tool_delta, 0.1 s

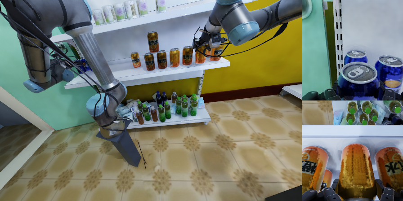R 291 192 707, 2 71 70, -100 0 3, 67. L -673 187 888, 2 33 94, 100 0 -2, 67. Camera 997, -11 61 79, 99 17 0

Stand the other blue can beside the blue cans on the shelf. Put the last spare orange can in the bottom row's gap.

R496500506500500500459 L500501507500500500459
